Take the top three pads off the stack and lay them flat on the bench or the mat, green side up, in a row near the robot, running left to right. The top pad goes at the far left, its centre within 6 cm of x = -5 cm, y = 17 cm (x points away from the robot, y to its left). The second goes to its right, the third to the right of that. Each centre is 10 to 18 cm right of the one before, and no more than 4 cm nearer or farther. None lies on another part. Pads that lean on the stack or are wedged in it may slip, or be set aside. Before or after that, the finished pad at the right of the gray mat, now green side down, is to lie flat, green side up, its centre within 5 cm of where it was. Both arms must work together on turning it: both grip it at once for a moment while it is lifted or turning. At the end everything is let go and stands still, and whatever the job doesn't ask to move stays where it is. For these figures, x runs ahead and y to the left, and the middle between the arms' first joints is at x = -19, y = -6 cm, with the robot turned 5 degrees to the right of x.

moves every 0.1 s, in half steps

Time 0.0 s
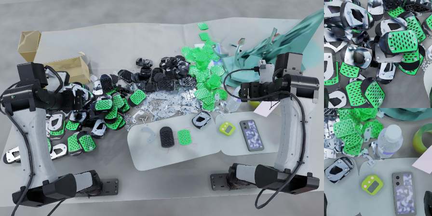C561 R591653351497587549600501505098 L416654341498587549600500503098

L507510510495514503500
L515520519488528504500
L519530528484540504500
L526530532482548505500
L530526527482552505500
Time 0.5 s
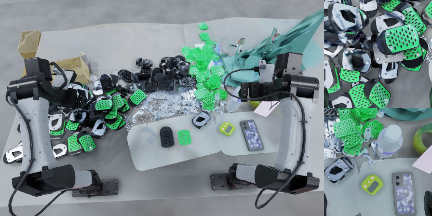C561 R591653351497587549600501505098 L417659347503591541599503487098

L533522524482554505500
L533524521482554505500
L535528520481554503500
L535530520481554503500
L535528520484556504500
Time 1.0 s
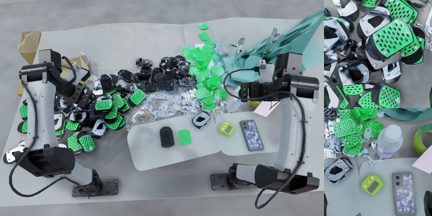C561 R591653351497587549600501505098 L421665354509595529590504457098

L533528521487556505500
L534528518489556506500
L532530517489556506500
L530534518489556506500
L527536517488556506500
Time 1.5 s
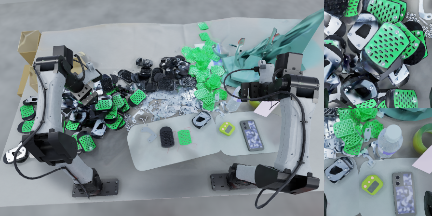C561 R591653351497587549600501505098 L426672360512597520571505430098

L525540514487554509500
L521542510487554509500
L517544507486554512500
L512544505484554513500
L509546504484554513500
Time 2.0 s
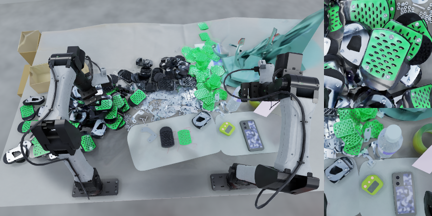C561 R591653351497587549600501505098 L429681364511599509545503411098

L506532499488538511500
L504528495487536509500
L503526494487534509500
L503532494486532507500
L504526491488524506500
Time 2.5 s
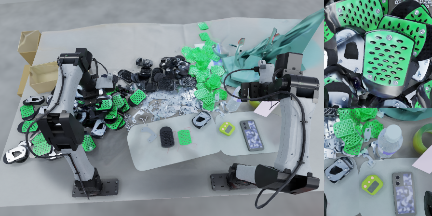C561 R591653351497587549600501505098 L430687365506600503525501403098

L503522489487518505500
L502520487487514505500
L504526487484514504500
L505528488483514502500
L507528487483512502500
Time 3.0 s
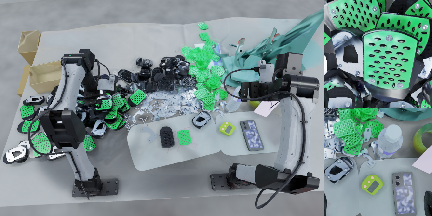C561 R591653351497587549600501505098 L430690366504600500518499402098

L506524486485510501500
L506516486488508502500
L505510484489506501500
L505508484489504501500
L505508484488504499500
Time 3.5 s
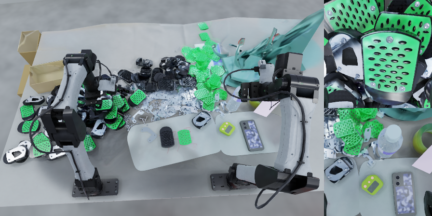C561 R591653351497587549600501505098 L430691366503600498515498401098

L505508484488502499500
L505508484488502499500
L504504487491502500500
L502500490
L500496496
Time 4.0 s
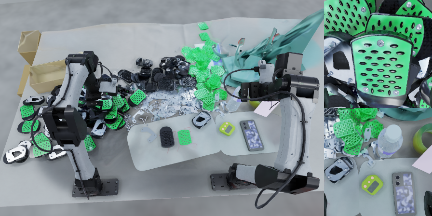C561 R591653351497587549600501505098 L431693364503600493514493401098

L499496498
L498496501
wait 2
L499520498497500499500
L500542496491500500500
L500558491482500500500
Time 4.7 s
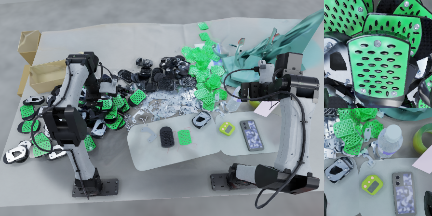C561 R591653351497587549600501505098 L431694363503600491513491401098

L500566491476500501500
L501558493478500500500
L500542491484500499500
L502520490491500500500
L502508490
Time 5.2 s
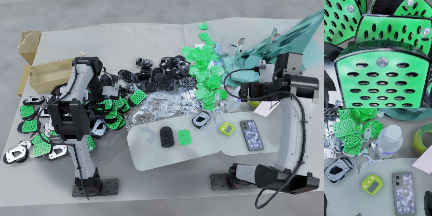C561 R591653351497587549600501505098 L430703363502598481513481403098

L502508490496500500477
L502508490496500500477
L502506490496500500487
L502508490
L502508490
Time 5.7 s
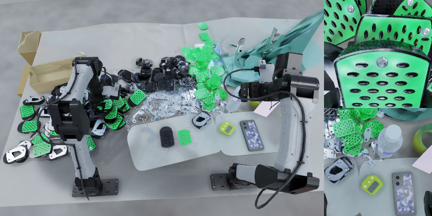C561 R591653351497587549600501505098 L430703363502598481513480403076

L502506490
L501504493497500499477
L501502497500500500477
L499500498500500500487
L499500498500500500488
L499500498500500500488
L499500498500500500488
L500484500504500500490
L500470500509500500490
L500444500518500500490
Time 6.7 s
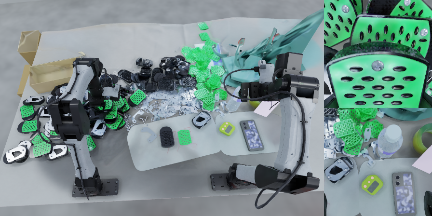C561 R591653351497587549600501505098 L431703362502598479513479403065

L500422500527500500490
L499424503525500501490
L500440504521500501490
L501464506513500500490
L499478507509500500490
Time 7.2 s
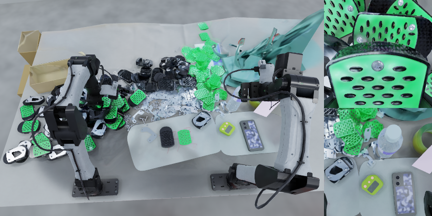C561 R591653351497587549600501505098 L431696362502599487513487402065

L499478507509500500490
L499480507509500500490
L501480506509500500490
L501480506507500501490
L501482506506500499490
L501488506
L501496502
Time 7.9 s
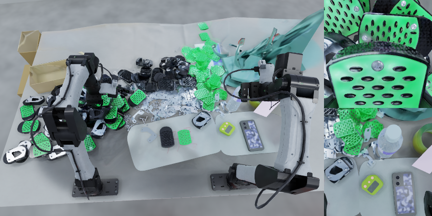C561 R591653351497587549600501505098 L431694363502600491513491401065

hold
hold
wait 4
L503502476500488500490
L505502453501478502490
L507502431501464502490
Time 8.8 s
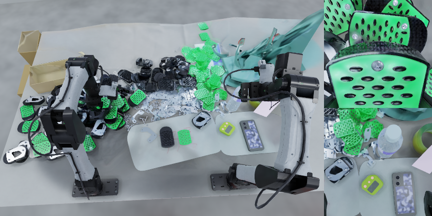C561 R591653351497587549600501505098 L431694357502599490518489402065

L511498429504454503490
L512502437506448503490
L512510440505444502490
L512514440504440503490
L512516440504440503490
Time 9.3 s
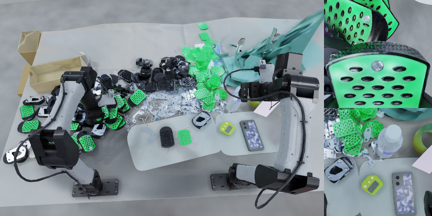C561 R591653351497587549600501505098 L432692342502600493546492411065

L512518440504438503490
L512520440504438503490
L512524440504438503490
L512528440504438503490
L511532443504440503490
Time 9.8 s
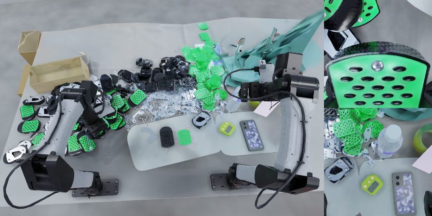C561 R591653351497587549600501505098 L434693327502600496573495431065

L509536444504438503490
L508540446504438503490
L509546448502438504490
L508550451502438504490
L507554453502438504490
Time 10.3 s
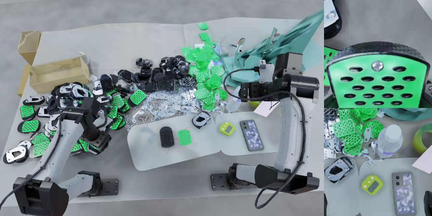C561 R591653351497587549600501505098 L436699313502600497591497459065

L504556455505436504490
L504556455505436504490
L503560462505436506490
L501566468504436507490
L499572480504440507490
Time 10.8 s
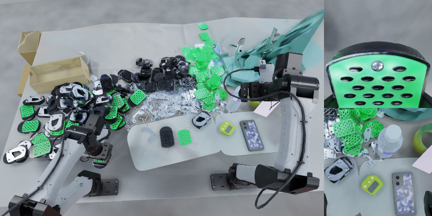C561 R591653351497587549600501505098 L438709302502600499600498491065

L497570490504446507490
L496560500505454506490
L496552509505468506490
L495546512505478506490
L493542513505488506490
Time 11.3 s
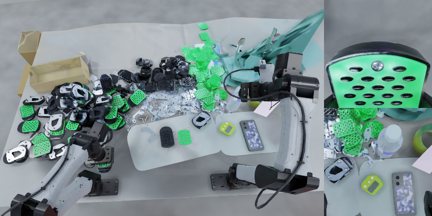C561 R591653351497587549600501505098 L439718300501600499599499512065

L492538511503492505490
L491536509503494505490
L493534508501496506490
L492530506501496506490
L491526505501496506490
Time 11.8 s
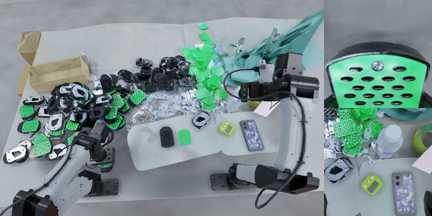C561 R591653351497587549600501505098 L439722300502600500599498513065

L490524503501496506490
L489524501499496507490
L489522501499496507490
L489522501499496507490
L489522501499496507490
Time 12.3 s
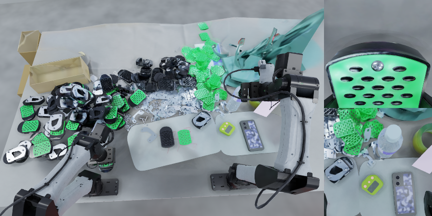C561 R591653351497587549600501505098 L439723301502600501599498513065

L490520498499496507522
L490518498499496507522
L488518499499496507517
L488518499497498508500
L490514498497498506500
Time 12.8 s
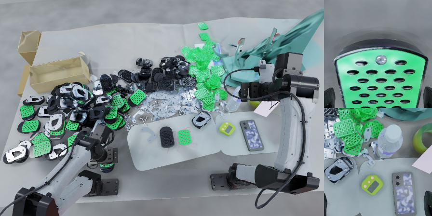C561 R591653351497587549600501505098 L438725301500600501599500514086

L493508499
L496504500
hold
hold
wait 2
L502466499
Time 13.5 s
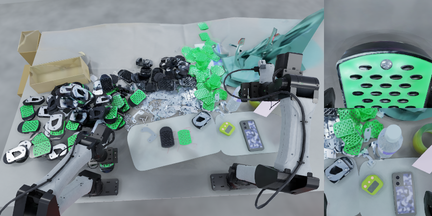C561 R591653351497587549600501505098 L438725301498600500599502514086

L502434499500502500500
L501412502503518496500
L500410504503534496500
L495424503499548498500
L490434507495554498500
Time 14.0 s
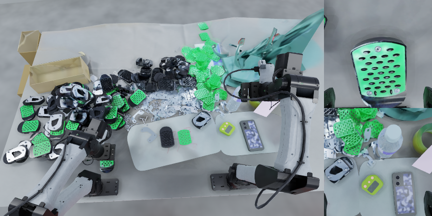C561 R591653351497587549600501505098 L437711304500600505600500501086

L488442524496558497500
L489450540497562495500
L490462550499566494500
L492470558501568493500
L494474562503568492500
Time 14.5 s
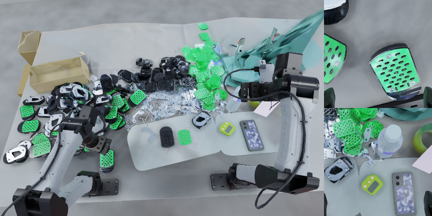C561 R591653351497587549600501505098 L433704312501600502595500469086

L496470570508568489500
L494472575510566488500
L495472577510566488500
L495474577510566488500
L495474577510566488500
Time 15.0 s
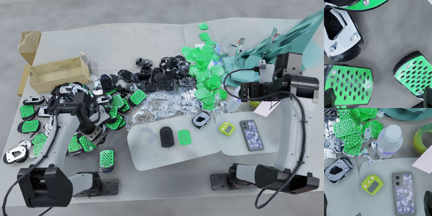C561 R591653351497587549600501505098 L430701325504600502578498438086

L495474577509566486500
L496474574509564486500
L496474574509564486500
L496476570507564487500
L497480567504564487500
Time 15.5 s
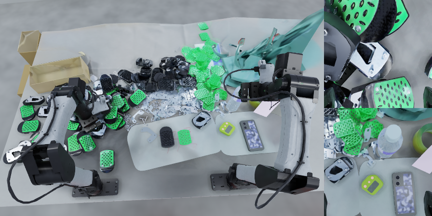C561 R591653351497587549600501505098 L426697340508600504551499414086

L497486564504564487500
L502490542502548487500
L502496535502544487500
L503498532501540488500
L501498538501538488500
